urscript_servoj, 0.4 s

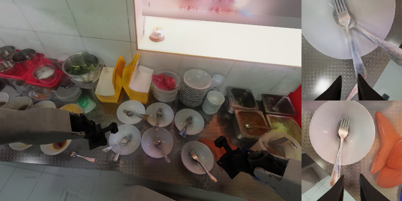R joints -57 -63 96 122 -72 -48 -16, 398 -146 169, 20 28 -94, 82 -57 1, 21. L joints 34 89 -83 -120 52 37 6, 306 383 123, 14 -16 -98, -75 -67 0, 22. Torso joints -79. Base. Head 21 53. Camera 132 78 834, 56 21 -80, 36 -93 1
servoj([-0.9997, -1.0987, 1.6750, 2.1334, -1.2629, -0.8440, -0.2837]) # right
rq_move(194) # right
servoj([0.5943, 1.5523, -1.4461, -2.0939, 0.9076, 0.6531, 0.0999]) # left
rq_move(194) # left
set_torso([-0.079])
set_base([0.000, 0.000, 0.0000])
set_head([0.3606, 0.9318])

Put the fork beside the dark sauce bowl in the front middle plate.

rq_move(191) # right
servoj([0.5676, 1.6169, -1.4655, -2.0729, 0.6339, 0.5328, 0.2974]) # left
rq_move(192) # left
